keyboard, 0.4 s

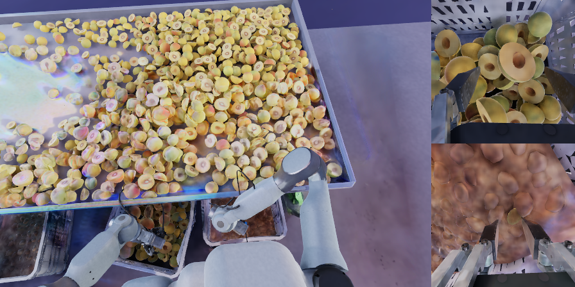R 46 1277 196, 7 99 12, -51 14 -85, 32. L -263 1307 97, 32 94 -12, -35 0 -94, 80. Camera 1461, -1 90 43, 100 1 0

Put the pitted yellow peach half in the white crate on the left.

R> a1 r60 s10 L> a1 r69 w3
